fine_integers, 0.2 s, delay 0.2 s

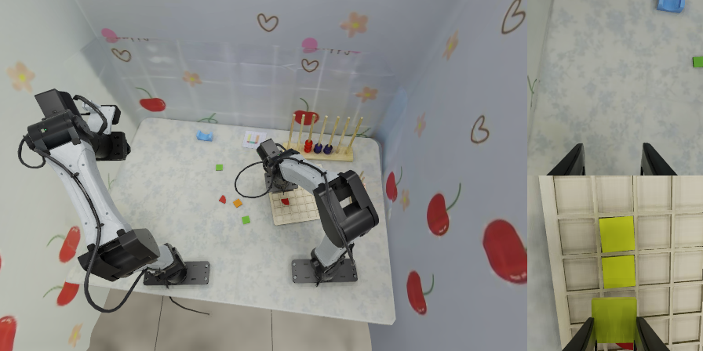R 277 -108 60, 24 -6 -97, 9 -99 9, 24. L 260 331 325, 51 1 -86, 1 -100 -1, 34. Camera -168 -46 914, 50 0 -87, -1 -100 -1
27727,-10757,5961,30408,1581,3588,2412,25987,33120,32525,-30199,-114,-8295,3425

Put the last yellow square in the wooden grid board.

26826,-11918,3739,30506,2275,2997,1767,25985,33116,32518,-30206,-110,-8279,3288
